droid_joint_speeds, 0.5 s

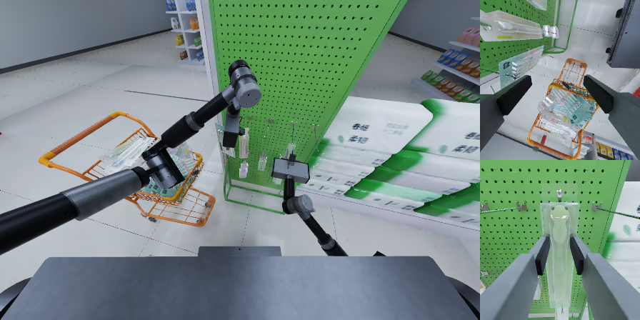R joints 108 -80 -127 -110 -53 62 59, 611 -254 867, 97 -25 -1, -25 -97 1, 21. L joints -150 -110 149 -85 -30 130 20, 574 47 971, 27 16 -95, -96 6 -26, 64. Torso joints 416. Base. Camera 145 0 1358, 64 0 -77, 0 -100 0

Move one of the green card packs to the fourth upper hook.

[0.06, 0.02, 0.03, 0.10, 0.04, -0.06, 0.04, 0.82, 0.00, 0.00, 0.00, 0.00, 0.00, 0.00, 0.00, 0.22, 0.000, 0.000, 0.000, 0.000]
